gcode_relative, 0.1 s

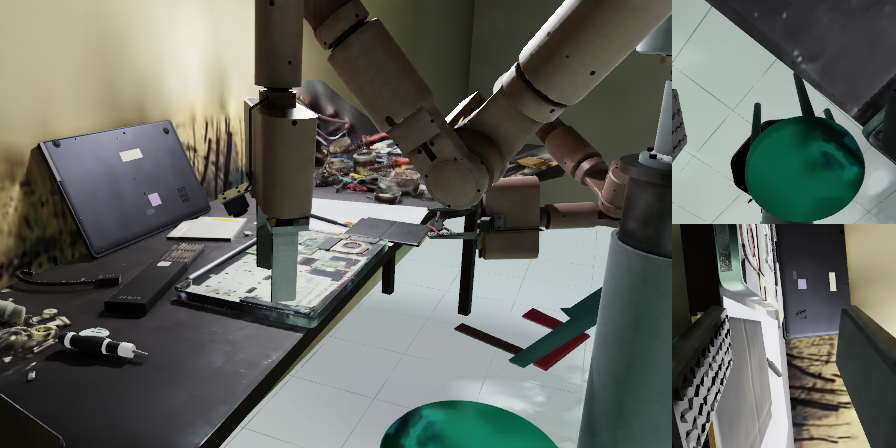R 376 -62 49, 92 39 -6, 10 -8 99, 42. L 438 413 121, 5 0 -100, 65 -76 3, 82. Camera 141 915 364, 39 -87 -31, -91 -41 0

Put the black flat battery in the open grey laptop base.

T1 G91 G1 X-1.1 Y0.4 Z-5.7 A-0.9 B-1.1 C1.0 S40.7
T2 G91 G1 X0.0 Y0.0 Z0.0 A0.0 B0.0 C0.0 S81.0
